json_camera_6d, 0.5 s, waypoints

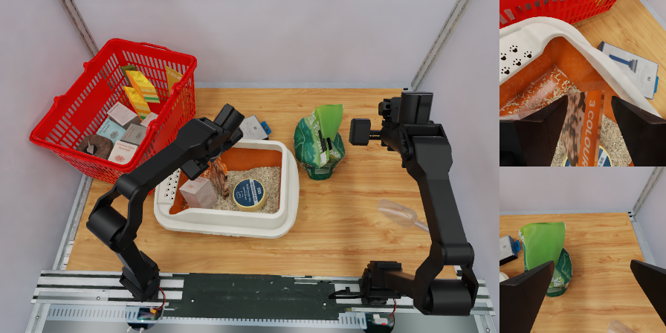R 334 -100 831, 4 -31 95, 100 3 -3, 86. L -110 -41 935, -11 4 99, 74 -67 11, 49. Camera 945, -2 -50 -86
{"right": {"position": [0.334, -0.100, 0.831], "rotation": [0.013, -0.951, -0.309, 0.999, 0.025, -0.034], "gripper": 0.086}, "left": {"position": [-0.110, -0.041, 0.935], "rotation": [-0.667, -0.743, -0.047, 0.736, -0.668, 0.109], "gripper": 0.049}}

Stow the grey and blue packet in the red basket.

{"right": {"position": [0.334, -0.100, 0.831], "rotation": [0.015, -0.951, -0.310, 0.999, 0.026, -0.034], "gripper": 0.086}, "left": {"position": [-0.109, -0.052, 0.900], "rotation": [-0.667, -0.743, -0.046, 0.737, -0.668, 0.105], "gripper": 0.050}}
